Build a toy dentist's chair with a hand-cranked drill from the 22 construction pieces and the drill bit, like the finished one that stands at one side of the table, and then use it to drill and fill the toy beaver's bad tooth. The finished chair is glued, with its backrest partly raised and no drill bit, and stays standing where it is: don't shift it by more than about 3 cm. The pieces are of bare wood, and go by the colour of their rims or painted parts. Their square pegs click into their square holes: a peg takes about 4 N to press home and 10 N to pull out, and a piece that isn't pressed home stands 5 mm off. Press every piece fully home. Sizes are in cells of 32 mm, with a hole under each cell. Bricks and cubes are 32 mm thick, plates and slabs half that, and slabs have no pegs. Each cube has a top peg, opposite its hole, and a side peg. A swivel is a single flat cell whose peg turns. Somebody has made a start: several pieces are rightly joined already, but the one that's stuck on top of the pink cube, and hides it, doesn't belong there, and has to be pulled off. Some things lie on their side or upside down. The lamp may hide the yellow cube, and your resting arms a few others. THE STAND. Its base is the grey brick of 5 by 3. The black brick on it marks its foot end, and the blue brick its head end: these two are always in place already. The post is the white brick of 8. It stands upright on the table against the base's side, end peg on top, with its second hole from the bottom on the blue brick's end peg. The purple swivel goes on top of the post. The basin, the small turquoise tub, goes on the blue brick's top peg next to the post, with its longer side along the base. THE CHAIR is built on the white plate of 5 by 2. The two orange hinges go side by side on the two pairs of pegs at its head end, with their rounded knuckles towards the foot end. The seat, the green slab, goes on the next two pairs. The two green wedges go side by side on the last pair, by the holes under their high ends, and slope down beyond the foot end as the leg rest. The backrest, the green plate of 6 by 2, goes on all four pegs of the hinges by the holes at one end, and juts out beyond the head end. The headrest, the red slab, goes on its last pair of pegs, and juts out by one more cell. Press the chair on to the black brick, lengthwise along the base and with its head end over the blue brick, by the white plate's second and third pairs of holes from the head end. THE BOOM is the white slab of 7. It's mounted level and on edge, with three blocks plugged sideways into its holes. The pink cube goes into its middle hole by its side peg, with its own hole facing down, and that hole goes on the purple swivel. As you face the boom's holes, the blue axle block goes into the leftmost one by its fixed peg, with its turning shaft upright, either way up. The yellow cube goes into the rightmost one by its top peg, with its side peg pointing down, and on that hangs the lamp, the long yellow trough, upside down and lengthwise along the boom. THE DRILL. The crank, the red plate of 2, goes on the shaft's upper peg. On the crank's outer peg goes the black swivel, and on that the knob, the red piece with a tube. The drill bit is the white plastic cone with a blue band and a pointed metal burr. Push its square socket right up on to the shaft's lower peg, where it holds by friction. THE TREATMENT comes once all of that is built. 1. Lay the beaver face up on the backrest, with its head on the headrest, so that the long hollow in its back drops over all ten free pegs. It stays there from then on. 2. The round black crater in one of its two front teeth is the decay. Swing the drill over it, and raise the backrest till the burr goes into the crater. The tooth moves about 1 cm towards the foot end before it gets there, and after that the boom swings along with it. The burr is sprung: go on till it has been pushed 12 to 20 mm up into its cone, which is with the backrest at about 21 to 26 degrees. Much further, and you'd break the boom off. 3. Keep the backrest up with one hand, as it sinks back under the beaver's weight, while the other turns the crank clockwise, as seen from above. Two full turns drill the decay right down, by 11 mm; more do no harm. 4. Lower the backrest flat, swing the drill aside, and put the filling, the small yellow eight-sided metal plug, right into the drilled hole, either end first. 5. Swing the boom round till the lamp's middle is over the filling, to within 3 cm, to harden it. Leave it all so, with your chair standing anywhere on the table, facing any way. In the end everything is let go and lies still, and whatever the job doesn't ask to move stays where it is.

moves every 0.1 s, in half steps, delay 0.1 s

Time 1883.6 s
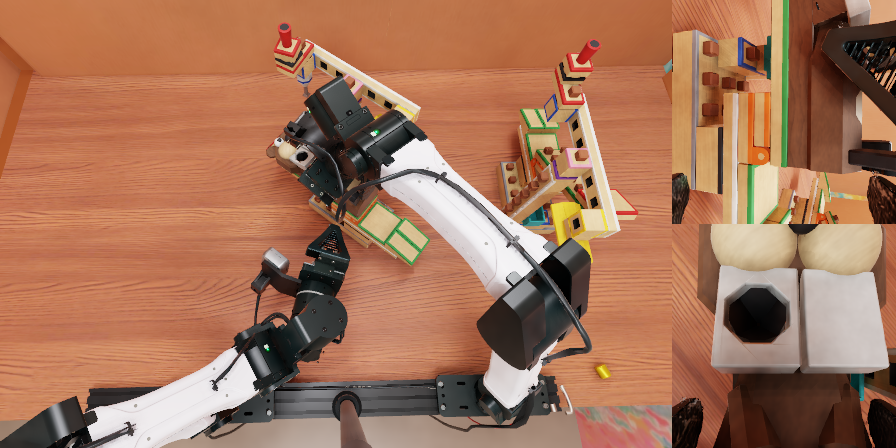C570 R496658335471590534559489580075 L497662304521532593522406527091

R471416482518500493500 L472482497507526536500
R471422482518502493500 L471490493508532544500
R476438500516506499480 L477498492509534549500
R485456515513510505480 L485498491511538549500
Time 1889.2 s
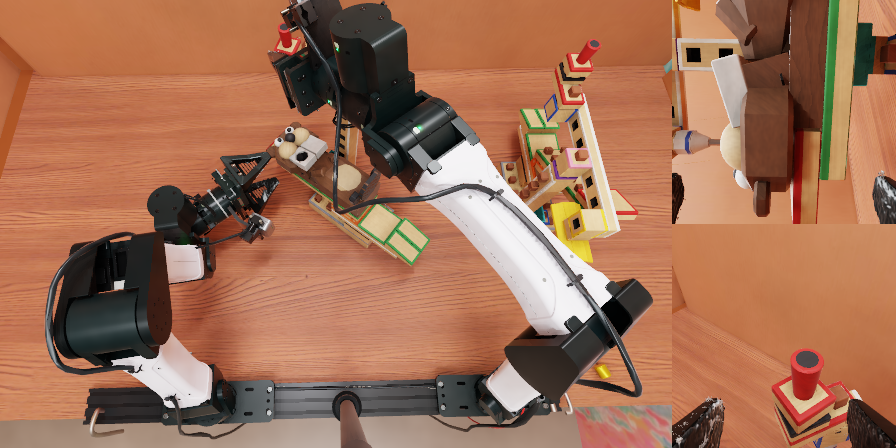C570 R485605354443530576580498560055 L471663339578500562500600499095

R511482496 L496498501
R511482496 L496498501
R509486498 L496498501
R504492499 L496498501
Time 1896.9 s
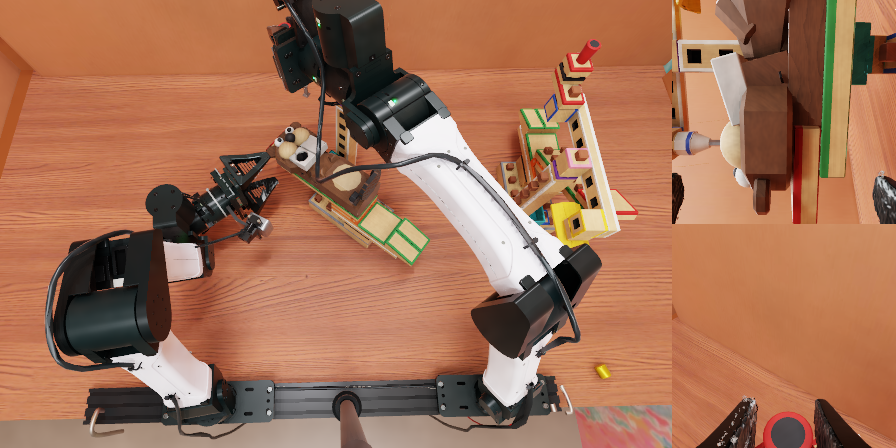C570 R481606365444528577581500559024 L470663339579500561500600500095

R500500500500500500494
R500502500500500500494
R500502500500500500494
R500502500500500500495
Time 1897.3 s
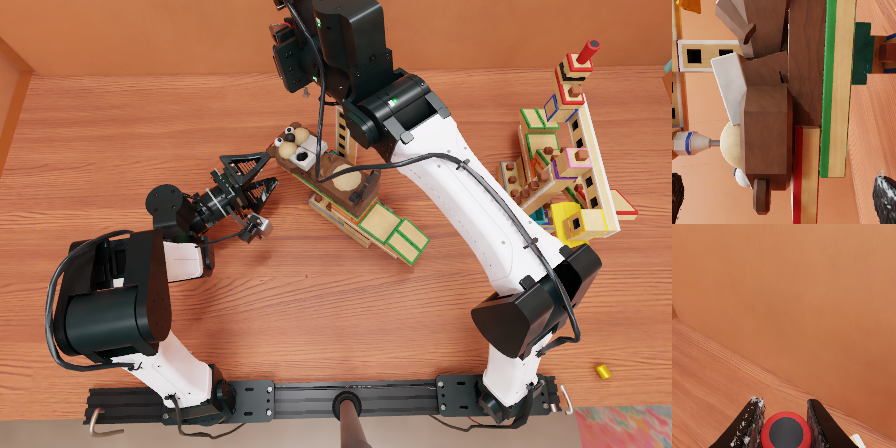C570 R481606365444528578581500559018 L470663339579500561500600500095

R500502500500500500495
R500502500500500500507
hold
hold
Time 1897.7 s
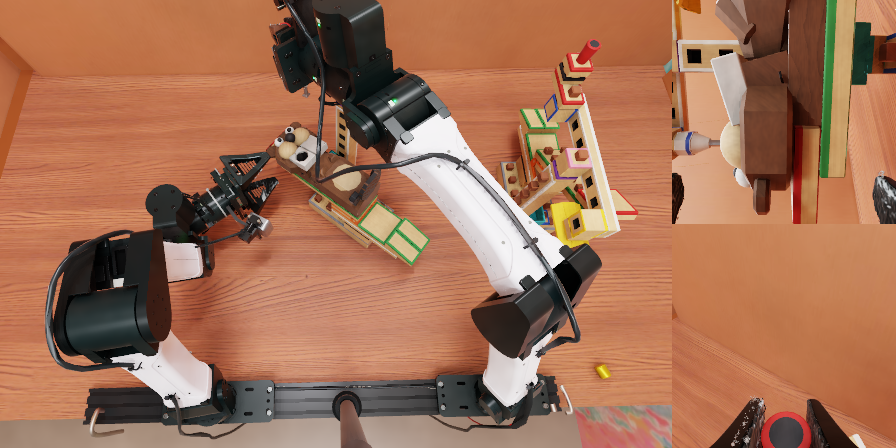C570 R481606365444528578581500559018 L470663339579500561500600500095

hold
R498502491500498500500
R495502481500494500500
R494502468500494498500
R494500454498492498500
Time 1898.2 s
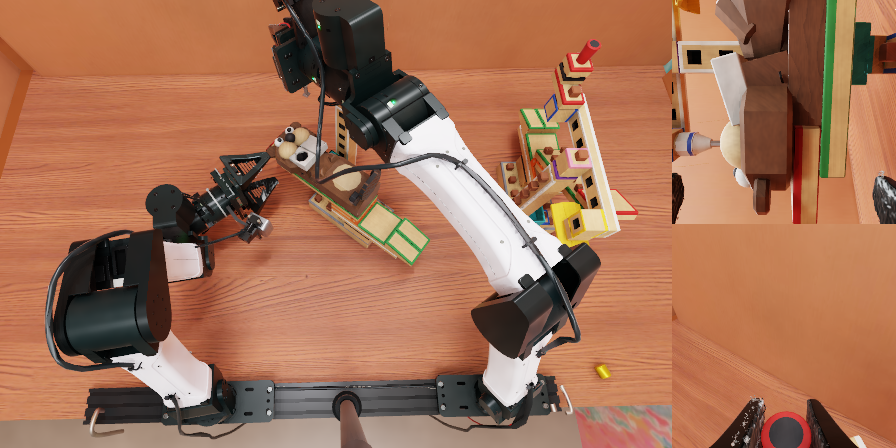C570 R481607365443527578581499559018 L470663339579500561500600500095

R497496442498492498500
R492498433498490500500
R491500427498490500500
R494500424498490500500
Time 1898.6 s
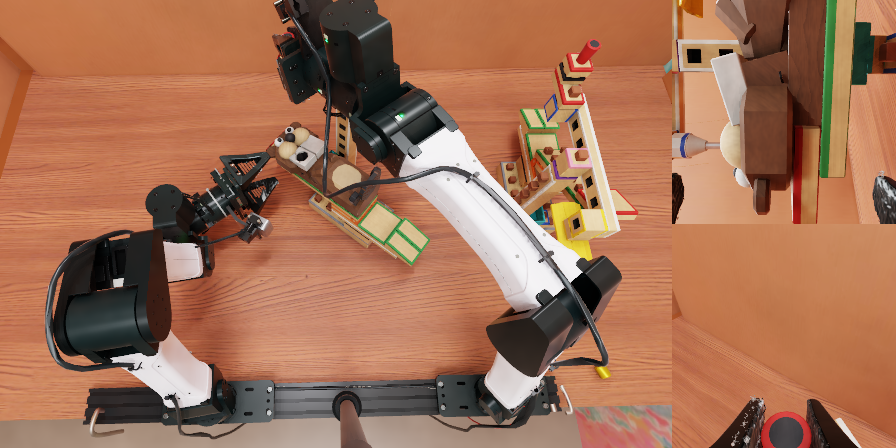C570 R482607359442527577580499560018 L470663339579500561500600500095

R502500425498490500500
R507500428498492500500
R515500432496492499500
R517500432498492500500
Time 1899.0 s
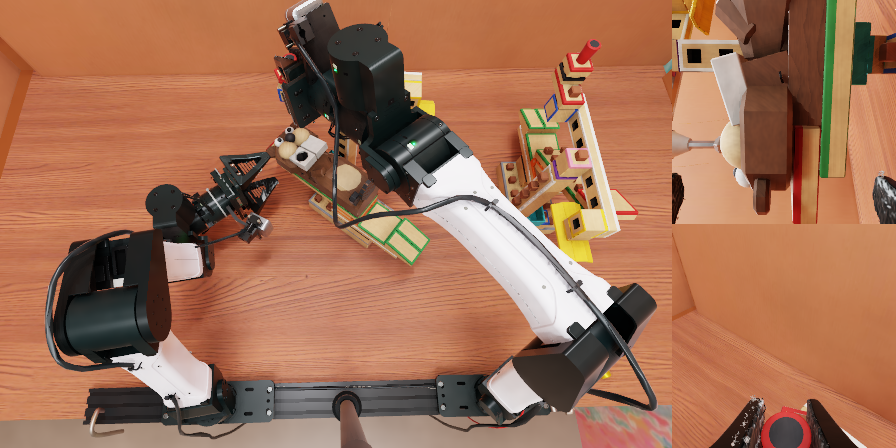C570 R484607350440527575578499563018 L470663339579500561500600500095

R522500437498494500500
R521500443
R512500456
R511500463
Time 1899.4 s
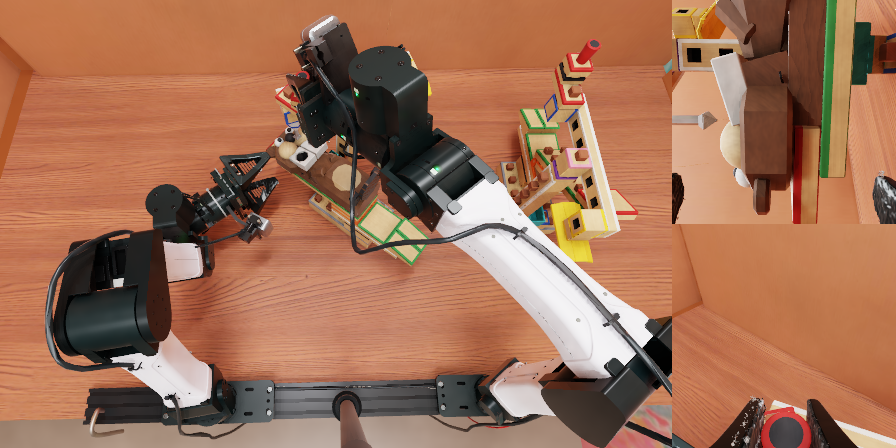C570 R488606343439527574577499564018 L470663339579500561500600500095

R511500465
R513500466
R512500470
R511500474
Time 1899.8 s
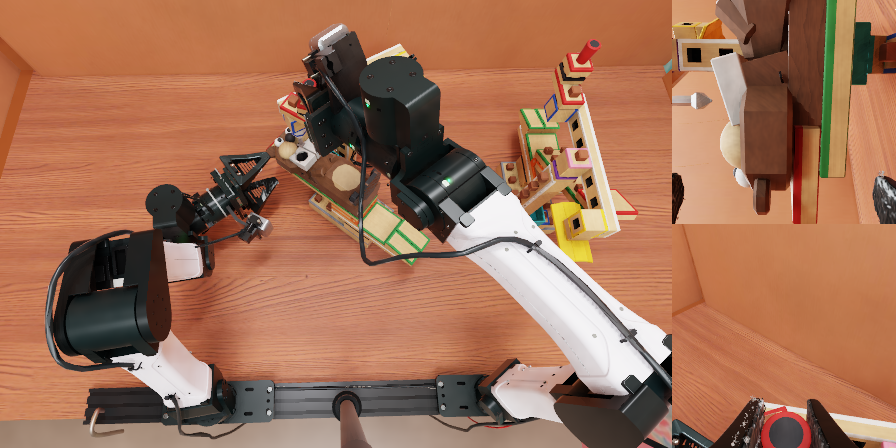C570 R490606340439527574577499564018 L470663339579500561500600500095

R513500474498498500500
R515500474
R511500476
R508500479
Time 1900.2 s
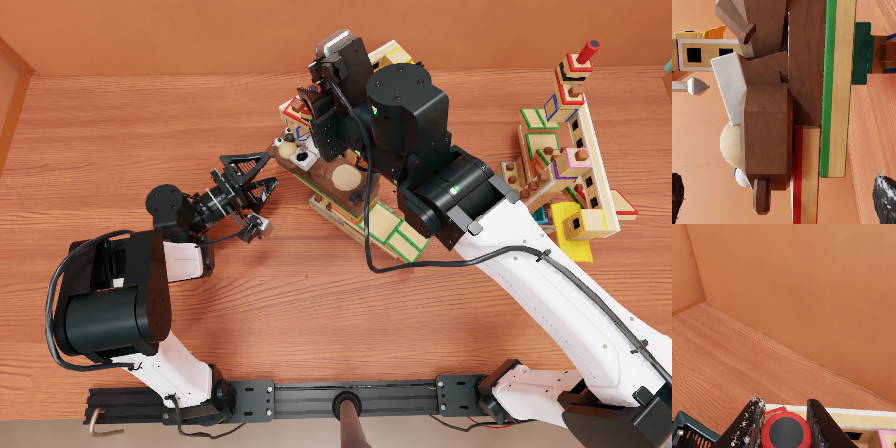C570 R492606338439527574577499564018 L470663339579500561500600500095

R505500483
R505500485
R505500485
R505500485
R505500485
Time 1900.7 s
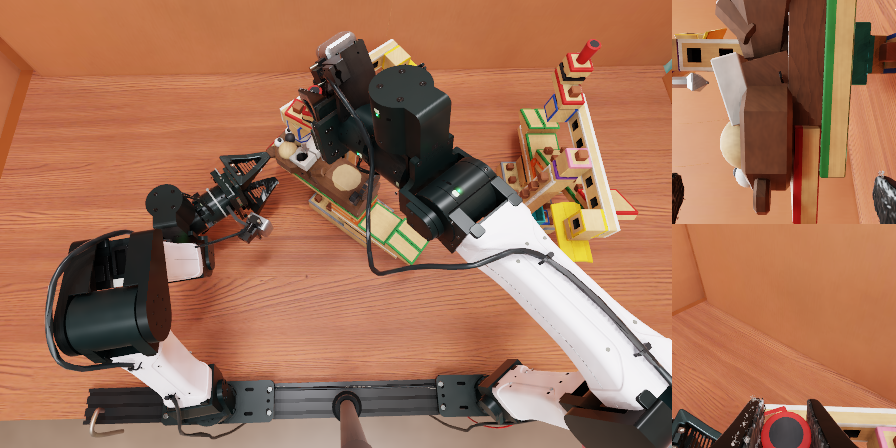C570 R492606338439527574577499564018 L470663339579500561500600500095

R505500485
R503500486
R500500490
R497500493
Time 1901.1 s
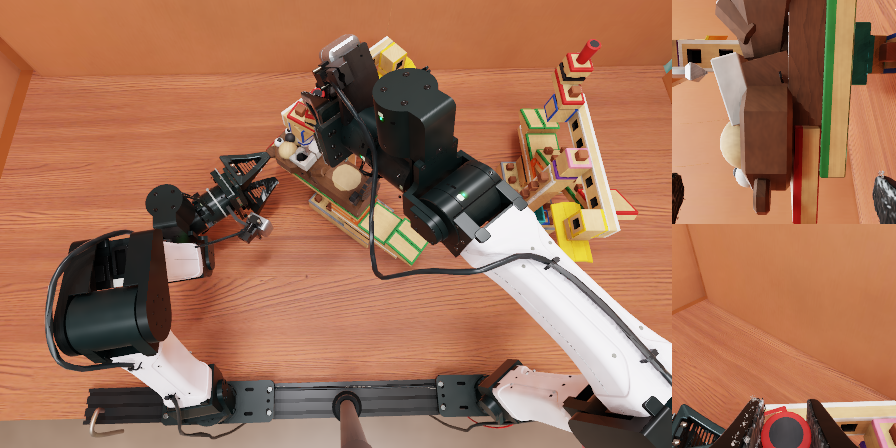C570 R493606337439528574577499564018 L470663339579500561500600500095

R497500495
R497500495
R497500495
R497500495
R497500495
R497500495
R497500495
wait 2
